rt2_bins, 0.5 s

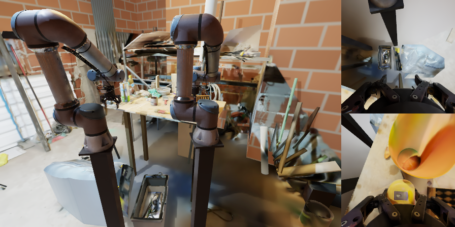R 418 -326 970, 0 0 -100, 98 -17 0, 77. L 377 311 1002, 0 0 -100, 19 98 0, 87. Camera -806 -23 1443, 92 -9 -39, -10 -100 -1

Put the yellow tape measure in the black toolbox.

0 105 134 153 128 128 128 147 128 128 128 128 128 128 3
